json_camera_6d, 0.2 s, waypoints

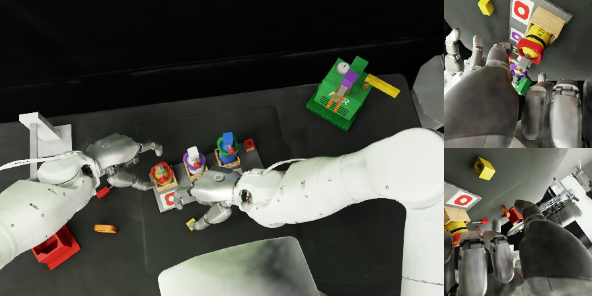R -78 154 935, -48 60 64, 56 77 -31, 38, tips -54 -71 200, -51 -118 200, -27 -76 100, -7 -79 93, 14 -82 84. L -169 51 968, 50 37 79, 16 -93 33, 67, tips -55 57 198, -53 136 199, -26 77 98, -6 78 94, 16 80 88. Camera 1028, 0 -33 -94
{"right": {"position": [-0.078, 0.154, 0.935], "rotation": [0.676, -0.210, 0.706, 0.561, 0.768, -0.309], "gripper": 0.038, "thumb": [-0.054, -0.071, 0.200], "index": [-0.051, -0.118, 0.200], "middle": [-0.027, -0.076, 0.100], "ring": [-0.007, -0.079, 0.093], "little": [0.014, -0.082, 0.084]}, "left": {"position": [-0.169, 0.051, 0.968], "rotation": [-0.852, 0.037, 0.522, 0.162, -0.930, 0.331], "gripper": 0.067, "thumb": [-0.055, 0.057, 0.198], "index": [-0.053, 0.136, 0.199], "middle": [-0.026, 0.077, 0.098], "ring": [-0.006, 0.078, 0.094], "little": [0.016, 0.080, 0.088]}}

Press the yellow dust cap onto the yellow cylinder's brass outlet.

{"right": {"position": [-0.062, 0.159, 0.947], "rotation": [0.654, -0.359, 0.666, 0.650, 0.717, -0.251], "gripper": 0.040, "thumb": [-0.054, -0.071, 0.200], "index": [-0.051, -0.117, 0.200], "middle": [-0.027, -0.076, 0.100], "ring": [-0.007, -0.079, 0.093], "little": [0.014, -0.082, 0.085]}, "left": {"position": [-0.169, 0.051, 0.968], "rotation": [-0.852, 0.037, 0.522, 0.163, -0.929, 0.332], "gripper": 0.069, "thumb": [-0.055, 0.057, 0.198], "index": [-0.053, 0.136, 0.199], "middle": [-0.026, 0.077, 0.099], "ring": [-0.006, 0.078, 0.094], "little": [0.016, 0.080, 0.088]}}
